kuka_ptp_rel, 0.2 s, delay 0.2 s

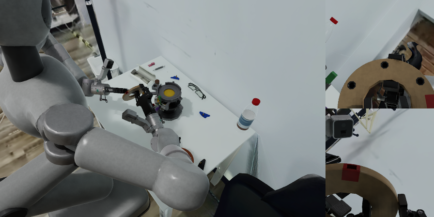R joints 72 54 -125 -102 -16 -41 -52, 329 -22 243, 23 93 28, 52 -36 78, 30. L joints -45 58 110 -111 -101 -47 -34, 306 21 211, 50 -83 25, -69 -22 69, 30. Camera 21 -565 878, 39 49 -78, 78 -63 0

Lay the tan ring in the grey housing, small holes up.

R: GRIP(0.0)
L: PTP_REL {A1 -0.07, A2 -0.14, A3 -0.02, A4 -0.01, A5 0.04, A6 0.02, A7 0.23}
L: GRIP(29.7)
